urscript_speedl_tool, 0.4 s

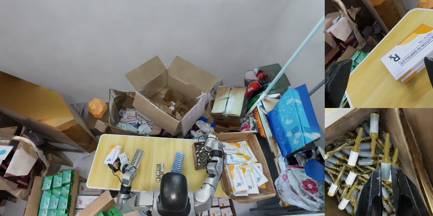R 323 1138 426, 19 97 16, 92 -11 -39, 9. L -321 1105 338, -79 36 50, 62 48 63, 81. Camera 1249, 0 82 57, 100 0 0

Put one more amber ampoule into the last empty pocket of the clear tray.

speedl(in_tool([0.016, -0.005, -0.043, -0.05, 0.01, 0.00]), a=5) # right
rq_move(249) # right
speedl(in_tool([0.000, 0.000, 0.000, 0.00, 0.00, 0.00]), a=5) # left
rq_move(0) # left
